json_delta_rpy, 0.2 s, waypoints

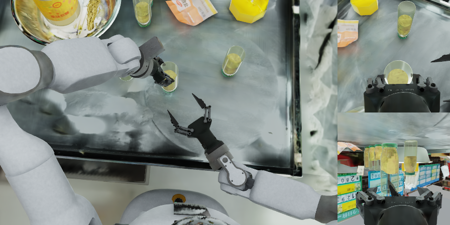R 420 35 152, 77 64 1, -64 77 0, 95. L 509 81 175, 24 -39 -89, -85 -53 1, 62. Camera 93 45 1263, 25 2 -97, 9 -100 0

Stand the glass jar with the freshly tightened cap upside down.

{"right": {"position": {"x": -8.2, "y": -4.0, "z": -5.9}, "rotation": {"roll": 26.6, "pitch": 21.5, "yaw": 5.5}, "grip": 0.94}, "left": {"position": {"x": 17.1, "y": -1.8, "z": -8.5}, "rotation": {"roll": -0.3, "pitch": -0.3, "yaw": -0.3}, "grip": 0.21}}
